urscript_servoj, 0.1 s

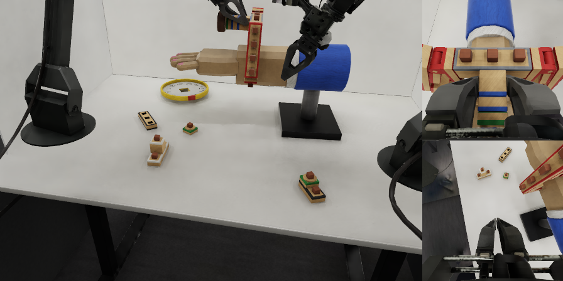R joints 22 -15 39 31 55 -69, 238 -94 237, 4 49 -87, 97 -21 -7, 0. L joints -14 22 -13 -46 71 83, 456 34 297, 4 -71 -70, -100 -6 0, 31. Camera -451 -73 476, 84 17 -52, 20 -98 0
servoj([0.3897, -0.2671, 0.6842, 0.5386, 0.9641, -1.1975]) # right
rq_move(255) # right
servoj([-0.2521, 0.3774, -0.2183, -0.8054, 1.2424, 1.4569]) # left
rq_move(139) # left

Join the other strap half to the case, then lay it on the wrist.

servoj([0.3442, -0.2211, 0.5897, 0.5353, 0.8688, -0.9291]) # right
rq_move(255) # left
